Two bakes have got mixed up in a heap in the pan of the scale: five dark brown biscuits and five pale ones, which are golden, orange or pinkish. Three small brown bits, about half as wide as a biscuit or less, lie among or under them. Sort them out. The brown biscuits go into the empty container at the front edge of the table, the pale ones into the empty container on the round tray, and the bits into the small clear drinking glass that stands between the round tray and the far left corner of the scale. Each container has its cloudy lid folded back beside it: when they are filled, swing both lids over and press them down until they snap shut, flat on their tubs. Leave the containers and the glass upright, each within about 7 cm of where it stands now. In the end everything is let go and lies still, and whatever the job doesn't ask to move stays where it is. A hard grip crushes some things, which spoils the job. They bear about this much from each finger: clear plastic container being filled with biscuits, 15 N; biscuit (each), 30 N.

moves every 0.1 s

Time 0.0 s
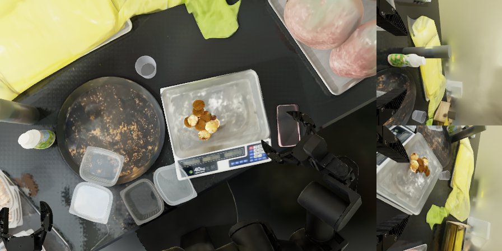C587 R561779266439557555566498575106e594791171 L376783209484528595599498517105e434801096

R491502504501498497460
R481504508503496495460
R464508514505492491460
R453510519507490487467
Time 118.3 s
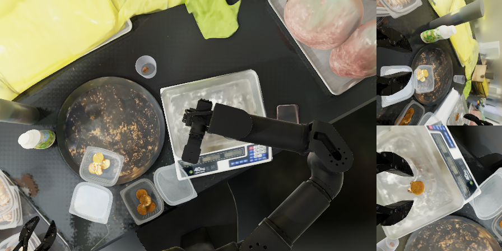C587 R509812268500600500403500526053e591744240 L388798189522558579596500473043e425790083

R499529497
R499526497
R500521497
R500515499
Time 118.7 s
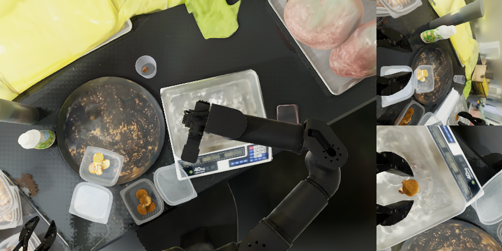C587 R509821267501600499403501526053e589746241 L388798189522558579596500473043e425790083

R500512499
R500509499
R500507499
R499504500
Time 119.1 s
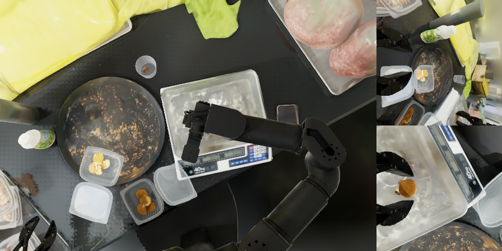C587 R509824267501600499403501526053e589747241 L388798189522558579596500473043e425790083

hold
R499501500500500500494
R499501500500500500494
R499501500500500500488
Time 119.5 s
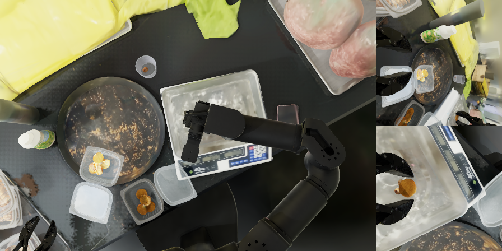C587 R509824267501600499403501526049e589747241 L388798189522558579596500473043e425790083

R500501500500500500488
R500501499500500500488
R500502499500500500488
R499502499499500500489
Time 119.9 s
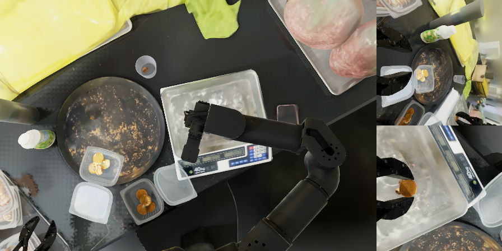C587 R509824267501600499403501526038e589747241 L388798189522558579596500473043e425790083

R500502499499500500492
R500502499500500500494
R500502499500500500494
R500502499500500500504
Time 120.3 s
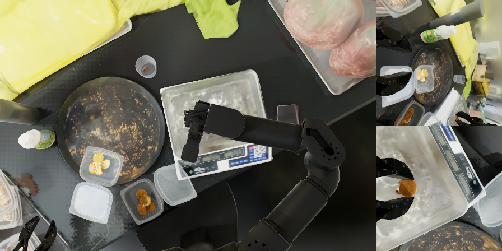C587 R509824267501600499403501526038e589747241 L388798189522558579596500473043e425790083

R500502499
R500502499
R500502499
R500502499
R500502499
R500502499
R500502499
R500502499
R500502499
R500502499
R500502499
R500502499
R500494499
R500485499500499500500
R499470499500492501500
R498460500501487501500
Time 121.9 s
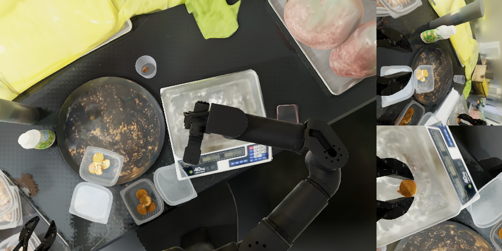C587 R509817265501600498402502518038e589745241 L388798189522558579596500473043e425790083

R488463492502485501500
R478469481502483501500
R467474465501479501500
R461476458501477501500
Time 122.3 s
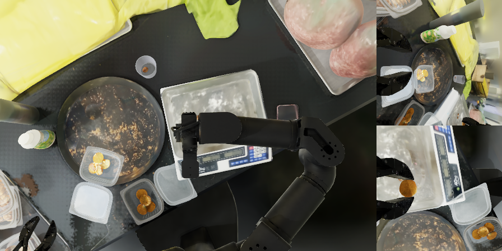C587 R500805255501600499400501492038e584743245 L388798189522558579596500473043e425790083

R462479459501478501500
R466481463501481501500
R475485473501486501500
R483489481501490501500
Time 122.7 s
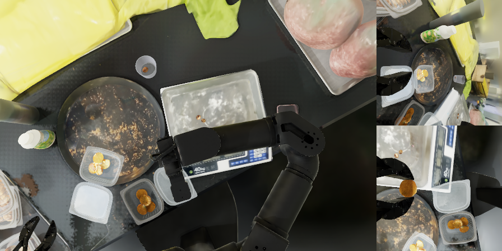C587 R488799241500600500405500469038e572743251 L388798189522558579596500473043e425790083

R492494492501495500500e492489504
R497497498e498489502
R500498502
hold
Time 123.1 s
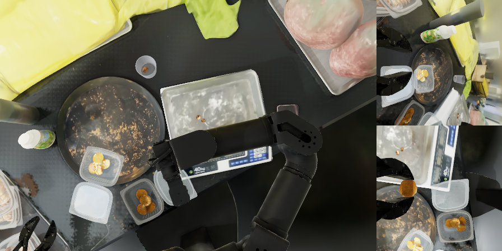C587 R486798240500600500406500466038e570741252 L388798189522558579596500473043e425790083

hold
hold
R494503493
R489506487
R480512475
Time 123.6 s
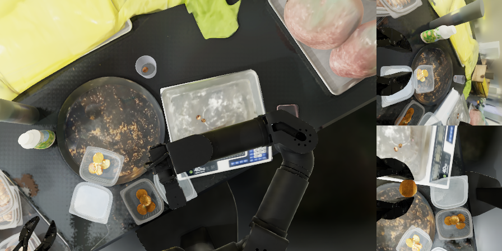C587 R483800237500600501406500466038e566741254 L388798189522558579596500473043e425790083

R474516468e467498509
R468521458e454500510
R465523456
R464532453
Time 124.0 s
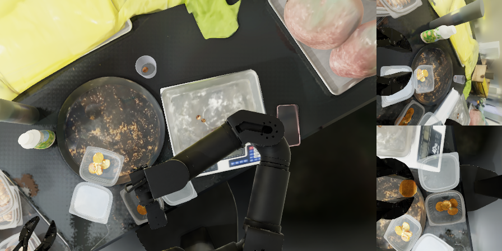C587 R468809221499600501406500466038e547744256 L388798189522558579596500473043e425790083

R466539455
R473543463
R478543469e459516491
R488541481e474513493
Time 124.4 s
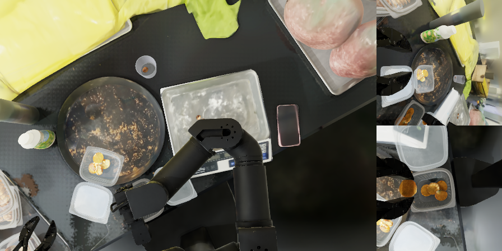C587 R457825207499600500406499466038e529751254 L388798189522558579596500473043e425790083

R495538491
R500534497
R501530498
R501524500
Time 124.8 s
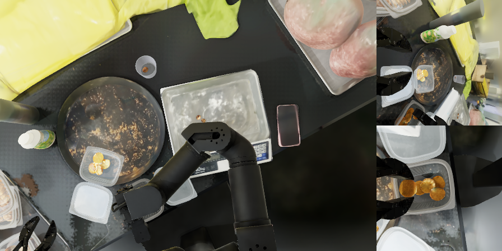C587 R456838205500600500406500466038e526756252 L388798189522558579596500473043e425790083

R502519499
R501510499500501500514e503511497
R501504499500500500514e503508498
R501501499500500500511
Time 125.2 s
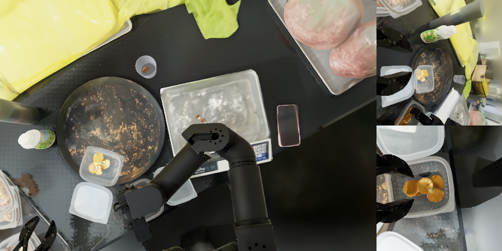C587 R456842205500600501406500466048e526760251 L388798189522558579596500473043e425790083

R500500501
hold
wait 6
R500488500
R500477500
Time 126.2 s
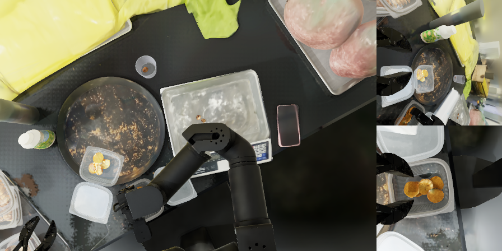C587 R457839205500600501406500466050e527758252 L388798189522558579596500473043e425790083

R500463504
R503454508
R512455522500499501500
R522461534500497501500
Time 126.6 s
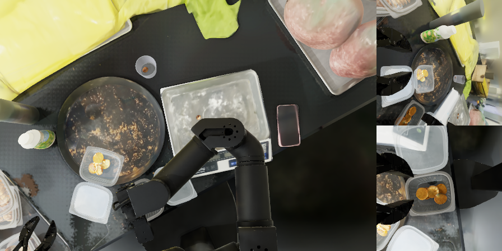C587 R461823210501600500407501464050e534751255 L388798189522558579596500473043e425790083

R532466547501497501500
R536466553501496501500
R540474558501497501494
R540481561501497501494
